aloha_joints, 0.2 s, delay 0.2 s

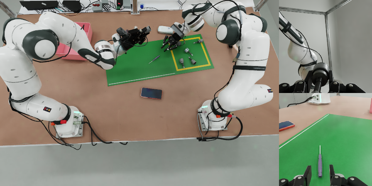R joints 6 50 4 -92 54 97 -145, 509 -212 69, -51 75 -42, 82 57 2, 35. L joints -23 30 -19 -125 -139 84 79, 423 -46 366, 14 -83 54, -9 54 84, 32. Camera -174 26 1018, 31 -2 -95, -4 -100 1
[-0.396, 0.518, -0.337, -2.181, -2.430, 1.465, 1.371, 0.36, 0.111, 0.866, 0.075, -1.602, 0.936, 1.700, -2.529, 0.39]

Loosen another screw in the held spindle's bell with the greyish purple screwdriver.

[-0.396, 0.518, -0.337, -2.181, -2.430, 1.465, 1.371, 0.00, 0.113, 0.903, 0.079, -1.562, 0.902, 1.691, -2.516, 0.39]
